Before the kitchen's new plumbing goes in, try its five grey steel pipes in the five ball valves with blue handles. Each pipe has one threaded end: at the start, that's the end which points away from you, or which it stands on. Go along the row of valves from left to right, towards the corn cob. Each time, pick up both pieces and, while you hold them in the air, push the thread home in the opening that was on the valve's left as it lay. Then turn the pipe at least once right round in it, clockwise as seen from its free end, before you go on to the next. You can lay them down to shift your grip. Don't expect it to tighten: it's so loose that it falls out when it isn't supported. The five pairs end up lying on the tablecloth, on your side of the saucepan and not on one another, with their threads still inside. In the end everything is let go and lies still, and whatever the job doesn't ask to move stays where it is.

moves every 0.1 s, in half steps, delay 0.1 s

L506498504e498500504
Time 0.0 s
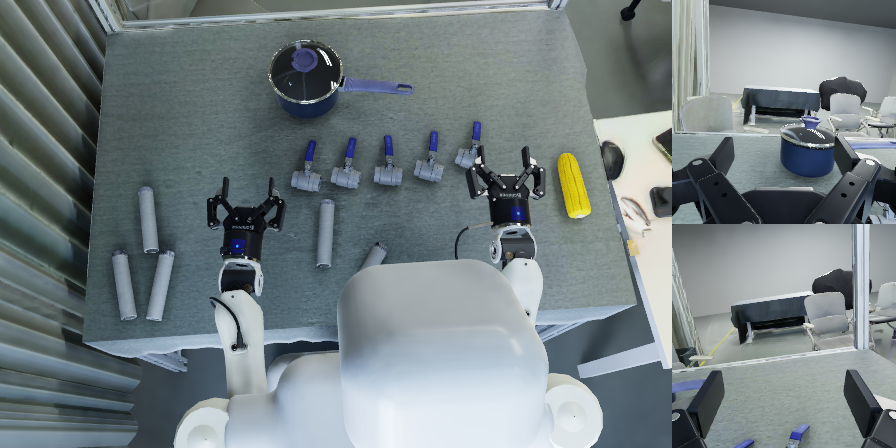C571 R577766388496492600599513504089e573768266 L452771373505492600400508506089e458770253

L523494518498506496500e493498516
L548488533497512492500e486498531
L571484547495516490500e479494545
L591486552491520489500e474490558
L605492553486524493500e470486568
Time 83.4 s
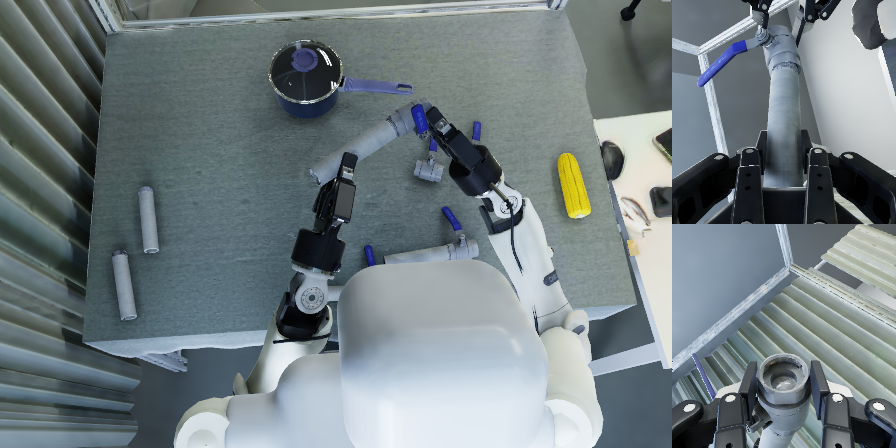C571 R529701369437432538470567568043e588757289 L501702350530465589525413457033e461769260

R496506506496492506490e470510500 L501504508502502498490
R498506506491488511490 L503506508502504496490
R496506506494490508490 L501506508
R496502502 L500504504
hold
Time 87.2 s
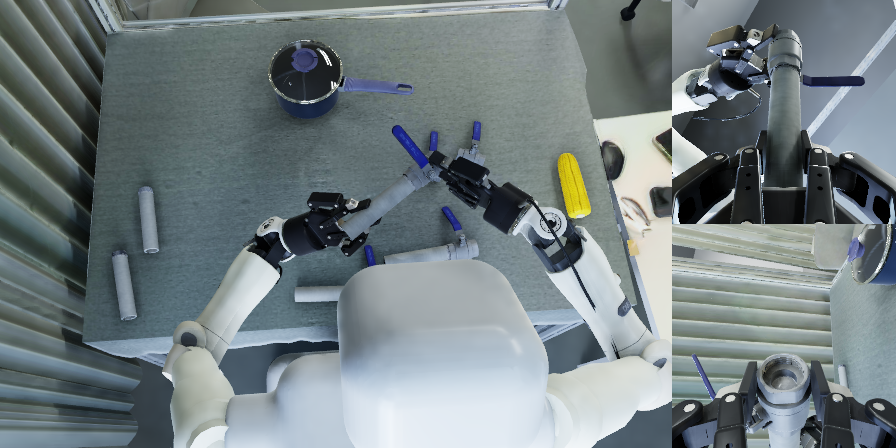C571 R538736361422511562516599502043e617745274 L514740338583444502550571450033e437758281

R523532481485506487490 L519532489533496522490
R525532484485506487490 L519532489533496522490
R525530482487506489490 L521530489533496522490
R527532482487508491490 L521530489533498522490e503496508
R529534480487510491490 L523530489533498520490e505496510
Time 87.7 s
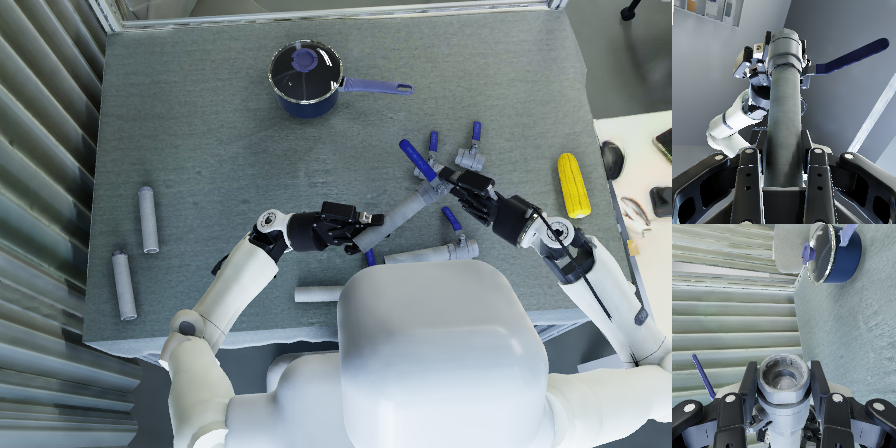C571 R544745357428528563526596488043e622741269 L520750334593464490533591476033e436756285

R529532480487510489490 L523528491533498518490
R531534478485510489490 L525530492533500520490
R531534478485510491490 L523528491533500520490
R533534478484510493490 L525528492533502520490
R533536478484512493490 L525528492535502520490
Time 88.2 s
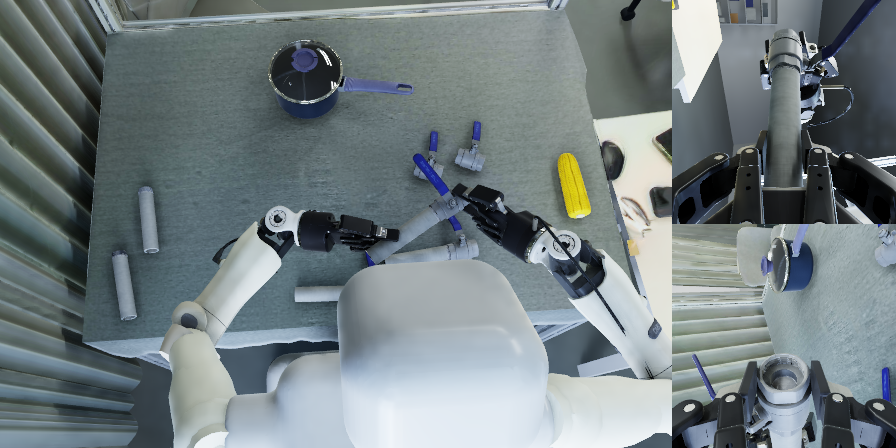C571 R552753352436542565531591473043e625737263 L526759332597487481514599505033e437754288

R535536478482514493490 L529528492535502520490
R536536476482512493490e517476479 L529528492533504518490
R536534476484512495490e519472479 L529526492533504518490
R536536476484512495490 L529526492535504518490
R536536476484512495490 L528526494535506516490
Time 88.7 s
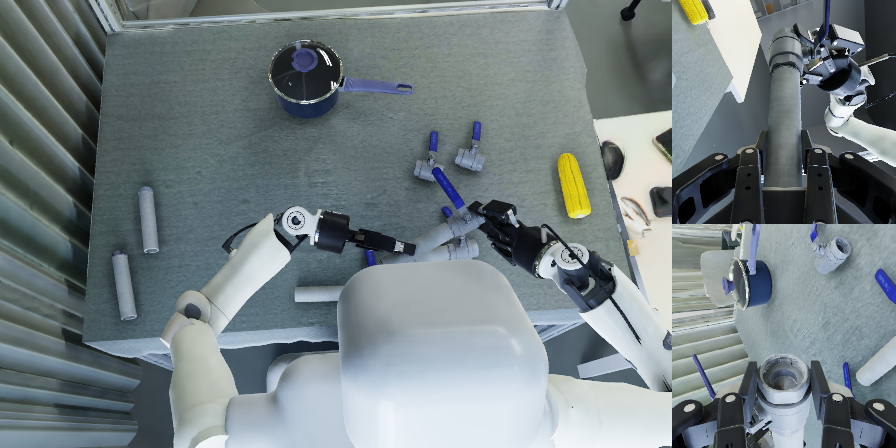C571 R561763347446554565531584456043e629733258 L533768329597512478496593535033e438752292

R536536476482514495490 L530526494535508514490
R536536476482514495490 L530524494535508514490
R536536476484514497490e517472485 L530524494535508514490
R536536476484514499490e519466489 L530524494535508514490
R538538476482512497490 L532526494535508514490
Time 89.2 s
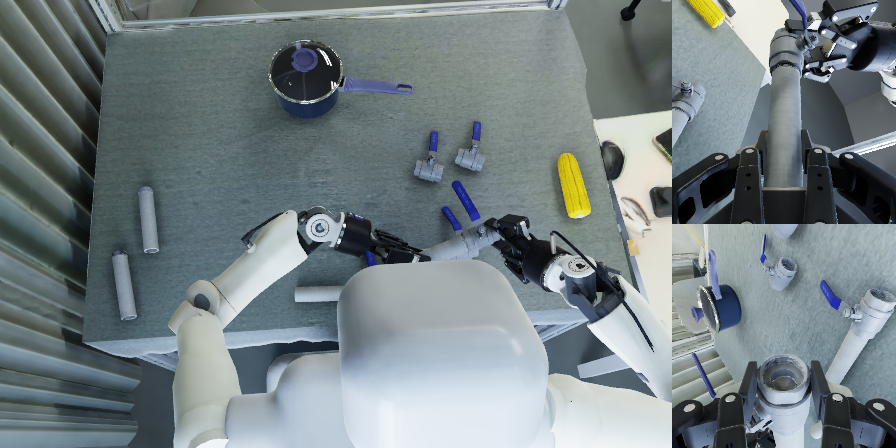C571 R570772341456565562527575440043e630730253 L540777328591535478486576564033e442751296

R535538478482512499490 L532524494535508512490
R535538478484514499490 L532524494535508510490
R535538478484514499490 L530524494535510510490
R533540480482512499490e508480497 L530524494535510510490
R533538482482512499490e510478503 L530524496538510508490
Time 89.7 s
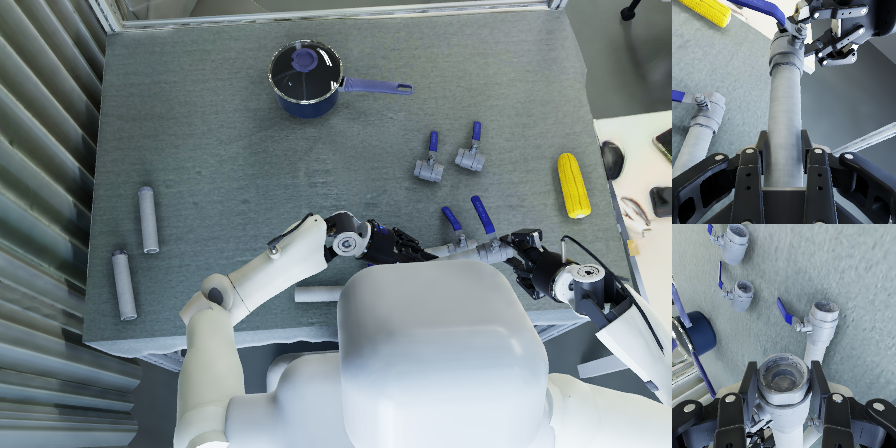C571 R579782336463574556519565427043e632727250 L547785328584553486484548586033e446750298

R533538480484512499490 L532524494538510506490
R531538482484512499490 L530524494536510506490
R529540482484510501490 L528524494536510506490
R527540486484510501490 L526526494538510506490
R525540486482510499490e505492510 L526526494536508504490
